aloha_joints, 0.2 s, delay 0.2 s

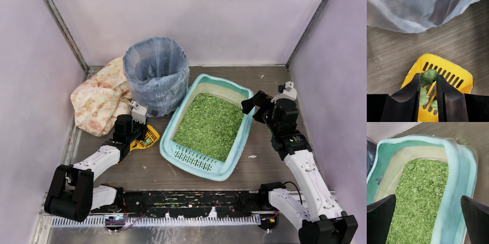R joints 7 52 45 -15 2 29, 320 -250 249, 93 9 -36, -9 -89 -44, 87. L joints -14 72 25 11 6 6, 321 204 76, 77 -32 -55, -39 -92 -1, 19. Camera -154 28 978, 49 0 -87, -1 -100 0
[-0.252, 1.251, 0.440, 0.199, 0.108, 0.107, 0.22, 0.124, 0.899, 0.792, -0.270, 0.039, 0.504, 1.00]

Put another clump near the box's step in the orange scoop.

[-0.230, 1.371, 0.428, 0.222, 0.120, 0.124, 0.14, 0.124, 0.899, 0.792, -0.270, 0.039, 0.504, 1.00]
